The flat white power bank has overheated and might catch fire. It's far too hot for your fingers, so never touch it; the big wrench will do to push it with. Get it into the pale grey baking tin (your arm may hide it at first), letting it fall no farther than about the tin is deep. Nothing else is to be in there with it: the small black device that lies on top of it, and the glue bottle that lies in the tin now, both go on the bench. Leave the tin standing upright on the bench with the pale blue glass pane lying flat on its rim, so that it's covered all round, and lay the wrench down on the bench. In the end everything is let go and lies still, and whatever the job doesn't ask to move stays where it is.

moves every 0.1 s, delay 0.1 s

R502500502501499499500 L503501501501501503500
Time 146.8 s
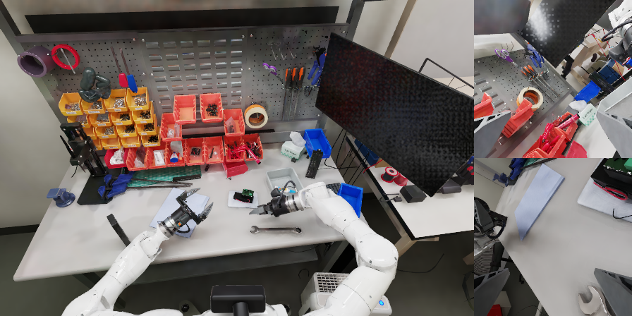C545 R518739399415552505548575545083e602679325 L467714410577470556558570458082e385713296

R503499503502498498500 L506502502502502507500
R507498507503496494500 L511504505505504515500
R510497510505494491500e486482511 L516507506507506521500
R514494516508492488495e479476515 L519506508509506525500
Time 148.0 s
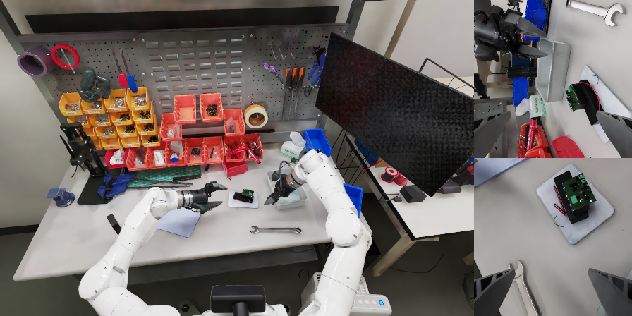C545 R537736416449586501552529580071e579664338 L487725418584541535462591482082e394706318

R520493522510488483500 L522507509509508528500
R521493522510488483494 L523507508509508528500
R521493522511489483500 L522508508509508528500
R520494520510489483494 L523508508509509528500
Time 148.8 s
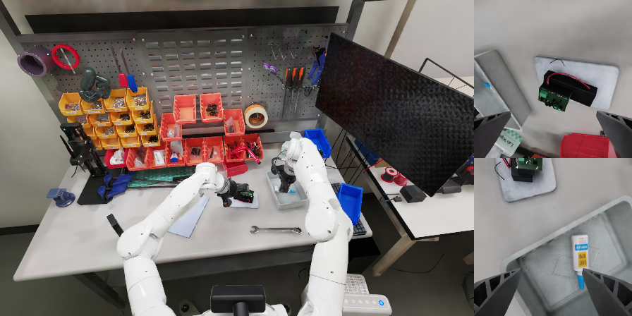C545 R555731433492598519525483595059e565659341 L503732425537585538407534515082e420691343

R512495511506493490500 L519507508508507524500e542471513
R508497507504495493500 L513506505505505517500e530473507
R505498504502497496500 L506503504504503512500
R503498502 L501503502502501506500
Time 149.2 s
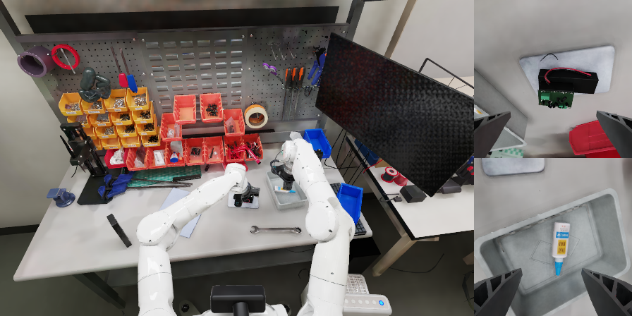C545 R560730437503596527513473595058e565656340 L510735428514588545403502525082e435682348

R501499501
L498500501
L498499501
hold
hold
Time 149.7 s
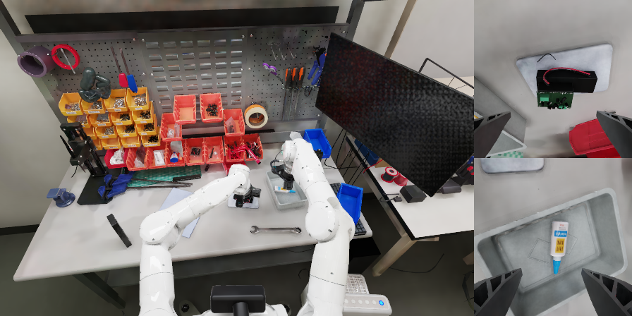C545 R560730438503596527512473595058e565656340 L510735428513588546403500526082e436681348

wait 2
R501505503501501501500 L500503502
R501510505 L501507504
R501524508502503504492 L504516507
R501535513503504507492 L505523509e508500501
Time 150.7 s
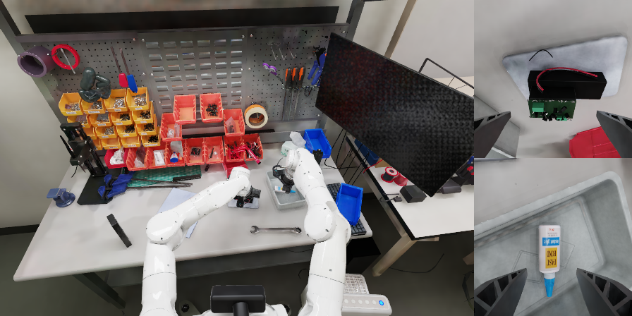C545 R562746446498594533520468593047e566667344 L511746435512588546403500526082e440683349

R496533509 L504519507499501500494
R496527506 L503513504499501500494e508498501
R497517503499500500495 L502508503499500500494e505494500
R497511502499500500495 L501505502
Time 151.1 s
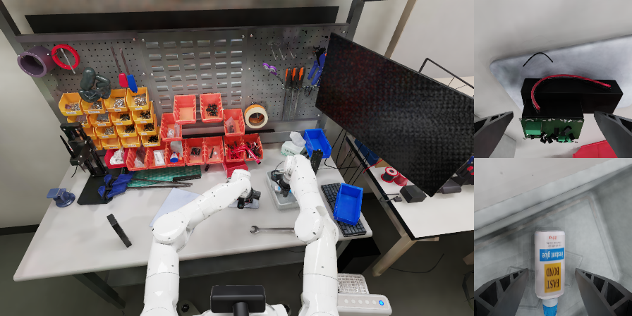C545 R561757449497594533521469593044e561678347 L512753438512588545404500526077e444685349

R498506501500500500460 L502502501500500500460
R498504500500500501460 L503501499500501499460
R499502498499500501469 L502501499500500499460
R500502499499500501469 L501500499500500500460
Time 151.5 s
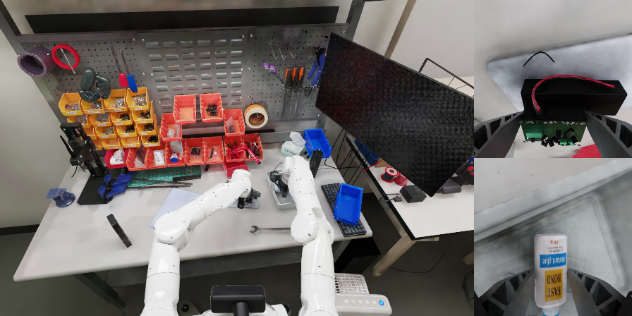C545 R561759450497595533520469593032e559681348 L512753438512588545404500526056e445684349

R498502500500500500469 L502501499500500500460
R498502500e502497500 L502501499500500500460
R499496497 L502498499
R500490497 L502497499
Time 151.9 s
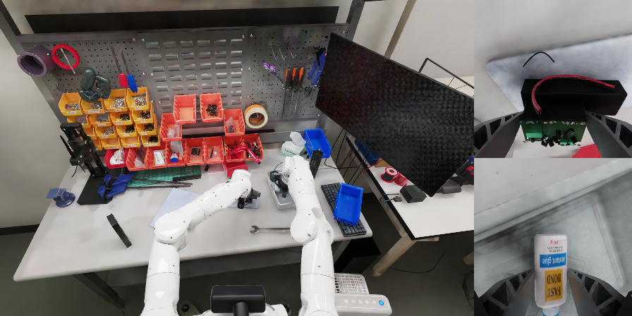C545 R560759450497594533520469593032e559680348 L512754438512588545403500526056e445684349

R501474496 L501491500
R502459497 L501486500
R504451498 L501483501
R504452497 L501483501e500484499
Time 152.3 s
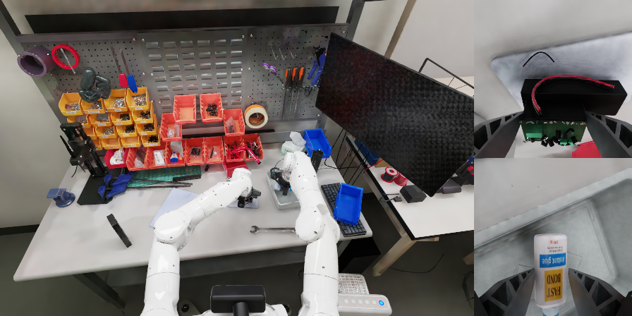C545 R560750447496595531520470593032e562673346 L512751438512589545403499526056e445683349

R504464498 L501487501e500484499
R503475500 L499491503
R503488501 L499497501
R503494501 L500498500
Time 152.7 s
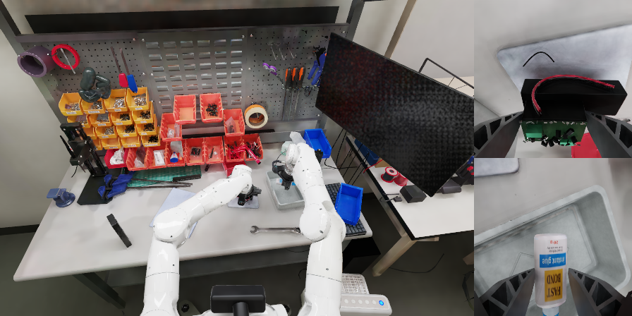C545 R560738446496595532520470593032e563666344 L513747438512588545403499526056e445679349

R503497502
R502497502
R503498502 L500498501
R502499501 L500498501
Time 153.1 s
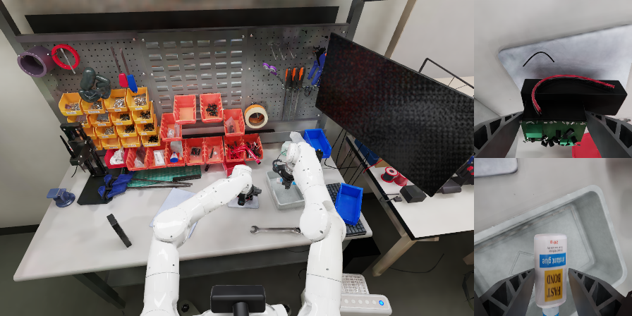C545 R560737446496595532521469593032e563666344 L513747438512588545404500526056e445678349

hold
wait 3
R502499498 L493500500
R503499496 L486500500
R507499489500499500490 L467500501500497500490
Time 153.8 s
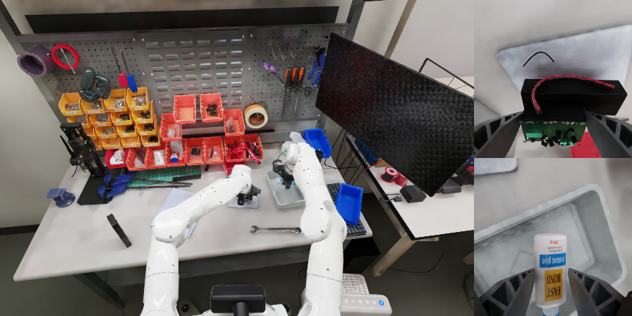C545 R561737446497595532520469593032e564664343 L511746438512588545403500526056e443678349

R510499484 L454500501500496500490
R515498477500498501490 L439500502500495500490
R518498473500497501490 L432500502500495500490
R523498466500497501490 L428500501500494500490e454492482
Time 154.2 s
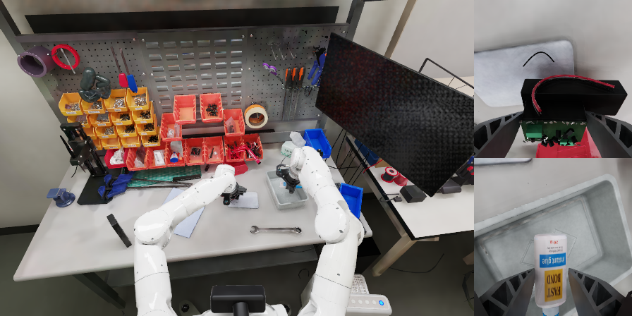C545 R565738439496595532518469593032e573657337 L491746439509588546402500520056e429678346

R524497462500497501490 L428501500500494500490e458492480
R525497461500496501490 L428501500500495500490
R524497462500496501490 L427502501500495500490
R521499465500497501490 L428500501500494500490
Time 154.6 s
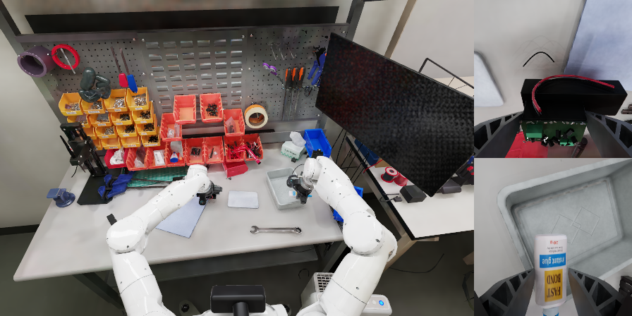C545 R574738424494595531512469594032e587650325 L462746439506588546401500513056e412676338

R519500469500497501490 L429500501500494500490
R514504476 L429500501500494500490
R511507481501498500490 L426500501500493500490e480496482
R507510486 L426501501500493500490e484495484
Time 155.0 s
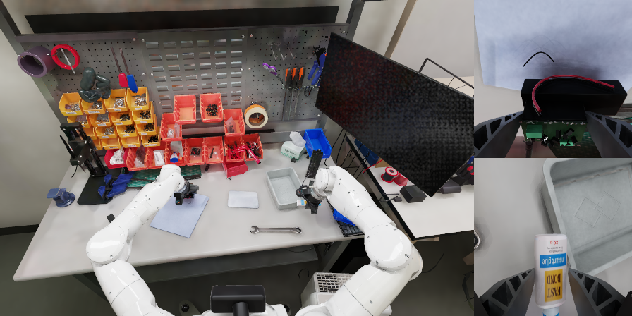C545 R581739413493595531509469595032e596649315 L434746440502588547400500505056e402677331

R505511489 L425500501500494501490
R504518492 L429501500500494500490
R503525493 L433501501500493500490
R502532494 L449506500500494500490
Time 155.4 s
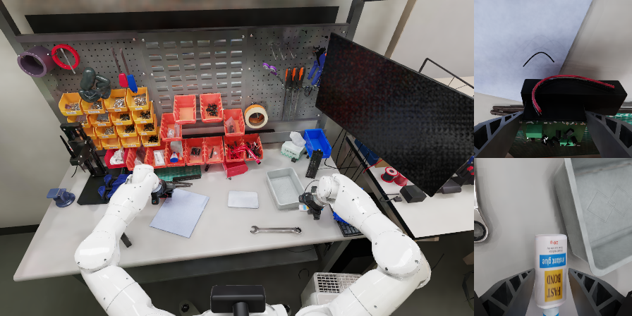C545 R584744410493594533508468594032e600650312 L405746441498588547400500497056e397676326

R500536495 L463509499500496500490e502495501
R500532496 L476515499e503495502
R500528496 L478519499
R500519498 L489522499
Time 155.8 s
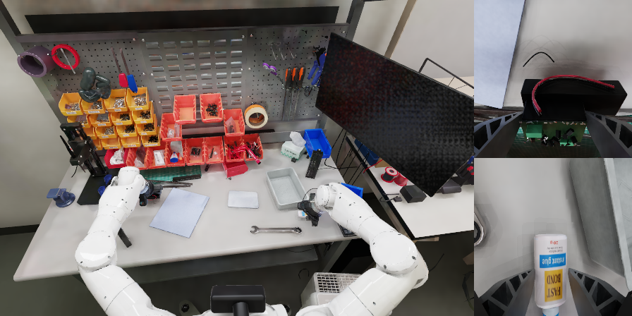C545 R584756409493594533508468594032e601654314 L391749441497588548400500493056e397676325

R499513498 L496521498
R499506499 L501512499
R499503499 L501505499e503498502
L501502500e503497502
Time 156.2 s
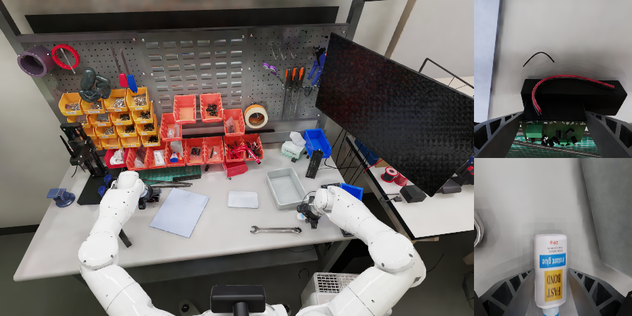C545 R584760409493594532508469595032e601656315 L389755441496588547400500492056e397677326

L500502499
L501502499
L501502499
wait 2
R499501499499499501515 L501501500499500500519
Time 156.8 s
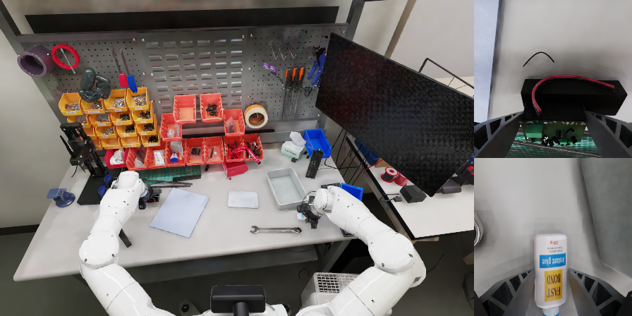C545 R584760409493594532508468595032e601656315 L389755441496588547400500492056e397677326

R499501499499500501515 L501501500499500500519
R500501499500500500513 L500501500500500500517
R501498501
R500498501
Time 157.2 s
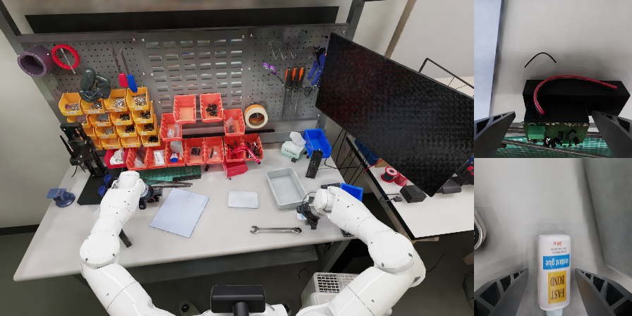C545 R584760408492595531508469595045e601656315 L389756441496588547400500492074e398677327

R501498501
hold
R500498501 L500493500
R500498501 L500487500
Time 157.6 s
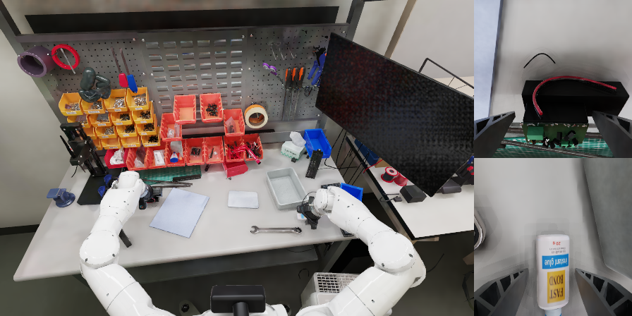C545 R584760408492595532507469595045e601656315 L389756440496588547400500492074e397676326

R500495500 L503473501
R500492500 L504464500
R500489501 L517468498501505499500
R500488500 L528479494501509500500e498480491
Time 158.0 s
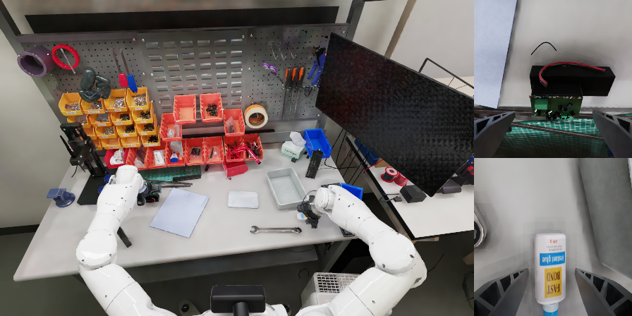C545 R584758408492595532507469595045e601655314 L391746440496589546400499493074e397673325

R500485501 L545492487500515501500e496480488
R500482501 L554498482499518501500
R500479501 L562503478499520501494
R499477502 L565501479500521501494
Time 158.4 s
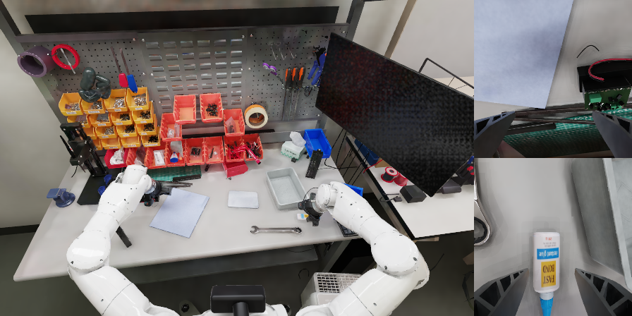C545 R584752408492595531507469595045e601653313 L409742435505589546401499514073e396666321

R498477503 L568500479500522501493
R496478504 L567499479500521501500e507483501
R494480506 L567499480500521500495e512480504
R493483507 L565501478499521501500
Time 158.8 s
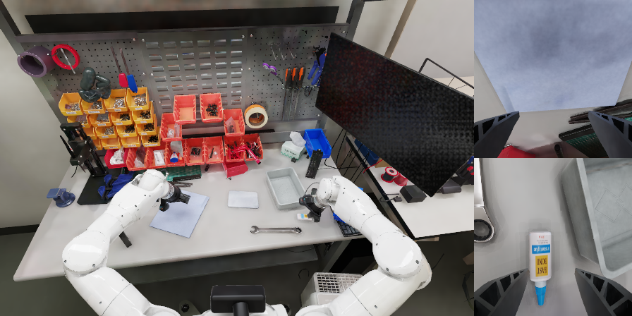C545 R583744409492595531507469595045e600650311 L436742426518589543410498543065e396663320

R493487506500498501500 L563503478499521502495
R493491505499496502500 L566500479500521501500
R493493506498494503500 L567498479500521501500
R492495506498493504500 L567499479500522501500e526484515
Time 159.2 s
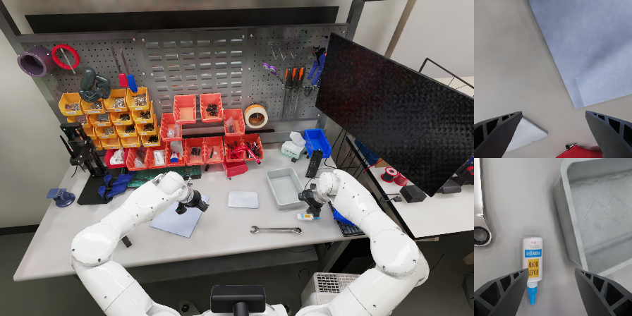C545 R581739411489595530504470595045e599649313 L462743418528590535426497567061e403658324

R491495508498492505500 L568500479500522501495e531484517
R489496508497491506500 L563502479500521502495
R488497509497490505500 L564501479499521501494
R488499510497490505500 L566500479499521501500
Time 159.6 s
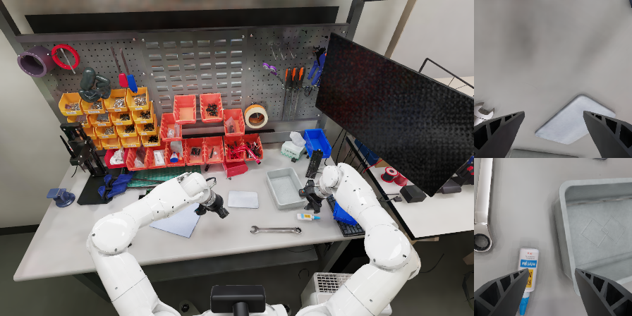C545 R577737413479595525494474596045e596652318 L489744409536590525449496586056e414653331

R488500510497492505496 L566500480500521501495
R489502509497493504500 L566500479500521501500
R490502507498494503500 L564500480500520501495
R491502507498495503500 L564499481500520501500
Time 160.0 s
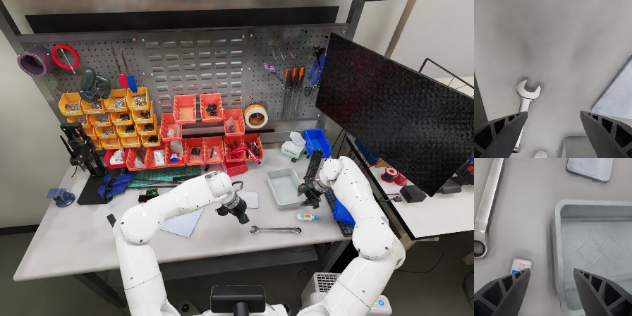C545 R573736417470594518484476596042e592655325 L515744400540591513477497597050e430652338

R492501505499496502500 L554500484500517500500
R493502505499497502500 L546500487500514500500
R494501502499497502500 L529500492500509500500
R497502502 L520499494501506500500
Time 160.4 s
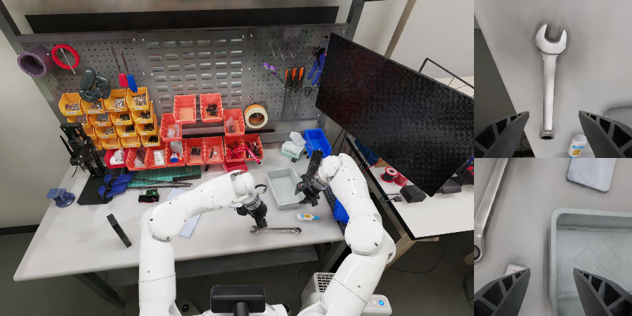C545 R571736418466593515480477595042e590658328 L535744393541591503499497600048e446654342

R497501501 L508499499
R497501500 L504499498
R498500500
R498500500
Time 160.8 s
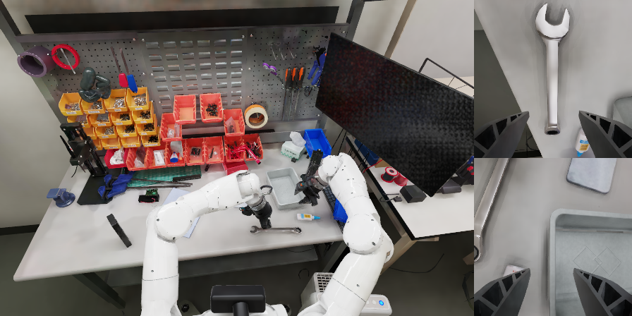C545 R571736419466593514479478595042e589659329 L538744393541591503502496600048e449654342

hold
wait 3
R497507501500500500494 L504506500
R495514502500500500494 L507513500
R490527503499500500488 L513527500500500500490
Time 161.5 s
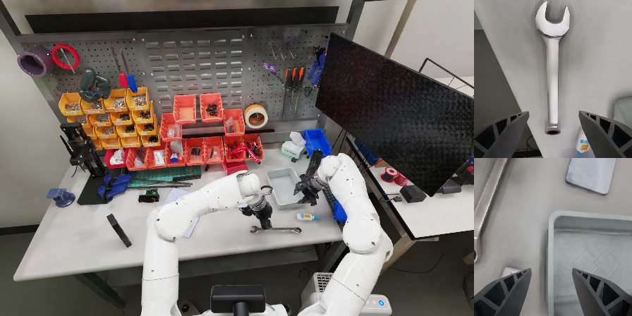C545 R569738419465593515479477595038e589660330 L539746392541591502503496600048e450655343

R488537504499500499491 L517537500500500500490
R488537502499500499490 L515536499499500501488
R490532501499500499494 L512529500499500501493
R495520500499500500493 L507517503500500500493
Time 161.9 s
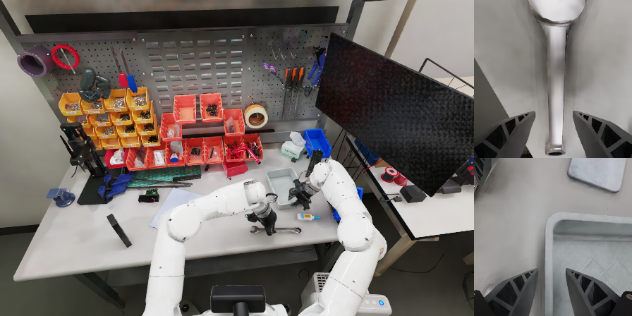C545 R564749421465593515479477595025e587663333 L545758392541591502503497600034e455662345

R498513499 L503511502
R500506500500500500478 L500505503501499500469
R500502500500500499479 L500502501501499500471
R501501500500500499491 L500501500500500500484
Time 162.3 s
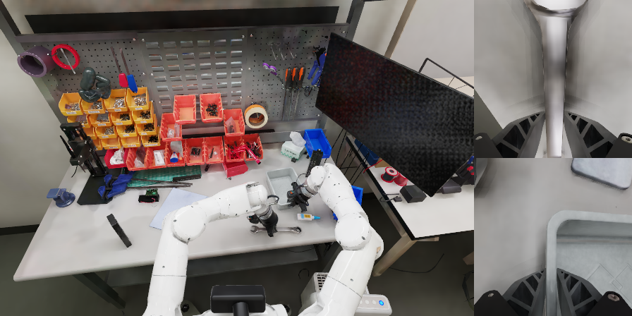C545 R563754422465593514480477595008e587665334 L547762393541591502503496600017e457665346

R501501499500500500493 L500501499500500501484
R501501499500500500493 L499501500500500501484
R501501499500500500493
R501496499 L499497500
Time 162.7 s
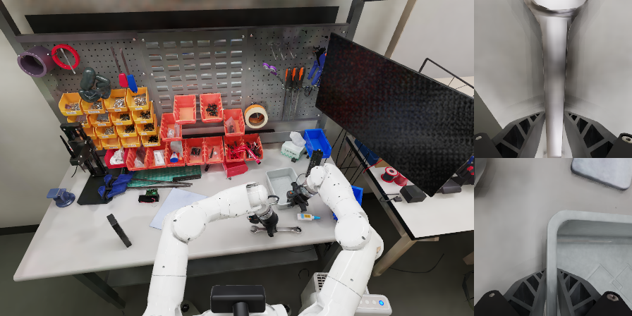C545 R563754422465593515479477595008e587665334 L547762393541591502503496600017e457665346

R502491499 L499492500
R501479500 L500482500
R500469502 L501473501
R500471504 L503474502
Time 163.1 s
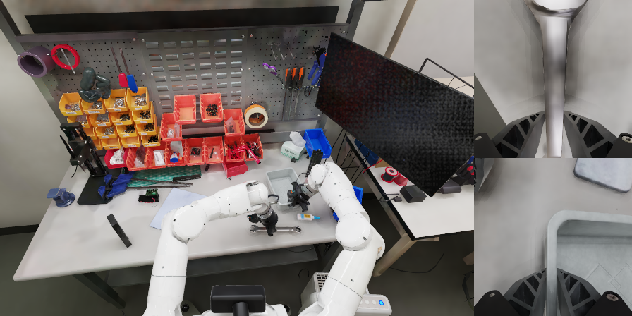C545 R564750420466593513479479595008e587663333 L546758392539592502503497600017e457663345

R499478505 L502481502
R498488504 L502490501
R498493504 L502494501
R498495503 L502496501
